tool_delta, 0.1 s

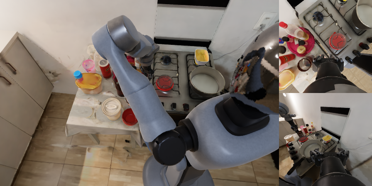R 618 730 653, -54 59 60, 74 -1 67, 102. L 56 868 639, 10 99 6, 71 -3 -70, 28. Camera 1113, 0 85 52, 100 0 0

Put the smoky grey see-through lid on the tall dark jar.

L499505497500500501501
